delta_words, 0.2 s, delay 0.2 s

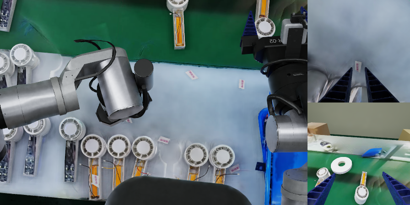R 255 913 393, -6 27 96, 100 -4 7, 103. L -63 1111 214, 0 100 1, 90 0 44, 28. Camera 1129, 0 98 22, 100 0 0

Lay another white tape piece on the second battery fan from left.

L down 7 tipaway 0
